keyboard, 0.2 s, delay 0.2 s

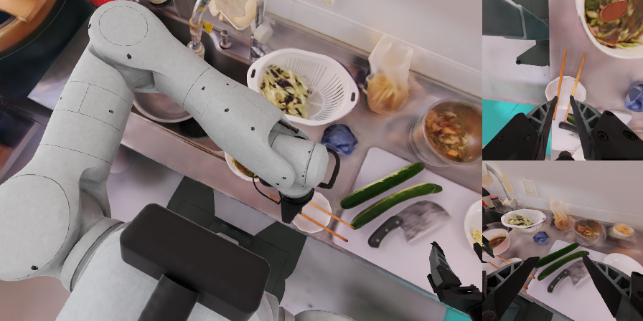R 411 529 -44, 8 58 81, 100 0 -9, 82. L 142 673 52, 24 95 -21, 36 11 92, 27. Camera 802, 0 97 23, 100 0 0

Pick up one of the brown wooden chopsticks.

L> d3 f4 s5 i1 e2
